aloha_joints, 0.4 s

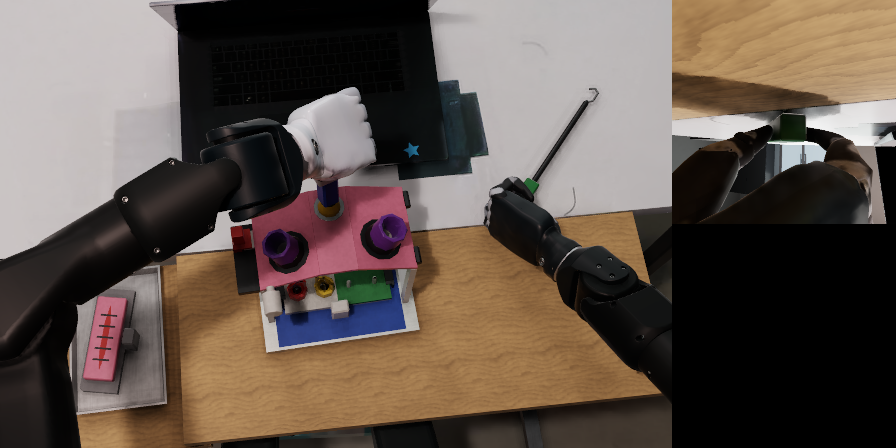R joints -53 -40 73 33 -97 2 -13, 585 -259 13, 72 -29 -63, 36 93 -2, 19, tips 10 94 161, 10 139 177, -5 100 117, -19 108 113, -38 117 111. L joints -95 28 -74 19 20 -15 -43, 541 9 252, 27 28 -92, 30 -93 -20, 36, tips 10 100 159, 11 159 162, 26 112 111, 34 109 111, 57 108 108. Camera 117 6 1117, 37 -1 -93, -3 -100 0
[-1.650, 0.495, -1.290, 0.338, 0.351, -0.270, -0.753, 0.56, 0.010, 0.100, 0.159, 0.011, 0.159, 0.162, 0.026, 0.112, 0.111, 0.034, 0.109, 0.111, 0.057, 0.108, 0.108, -0.922, -0.695, 1.281, 0.584, -1.691, 0.032, -0.222, 0.30, 0.010, 0.094, 0.161, 0.010, 0.139, 0.177, -0.005, 0.100, 0.117, -0.019, 0.108, 0.113, -0.038, 0.117, 0.111]

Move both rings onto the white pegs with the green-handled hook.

[-1.646, 0.500, -1.291, 0.331, 0.352, -0.267, -0.751, 0.00, 0.010, 0.099, 0.159, 0.011, 0.159, 0.162, 0.026, 0.112, 0.111, 0.034, 0.109, 0.111, 0.057, 0.108, 0.108, -0.938, -0.726, 1.266, 0.534, -1.658, -0.004, -0.210, 0.00, 0.010, 0.094, 0.161, 0.010, 0.138, 0.177, -0.005, 0.100, 0.117, -0.019, 0.108, 0.113, -0.038, 0.117, 0.111]
